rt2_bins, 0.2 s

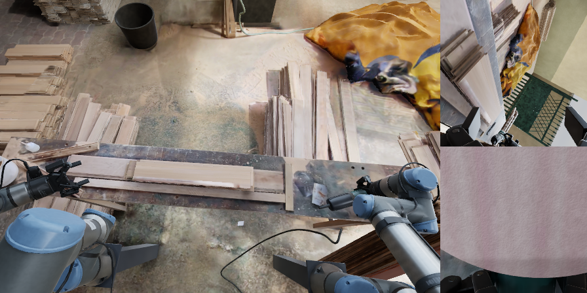R 355 -633 68, -1 0 -100, -94 -33 1, 59. L 342 515 214, 57 -74 -36, 55 1 84, 87. Camera 154 -26 1013, 38 3 -92, 7 -100 0

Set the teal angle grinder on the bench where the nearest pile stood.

0 130 126 129 128 127 133 201 128 128 128 128 128 128 0
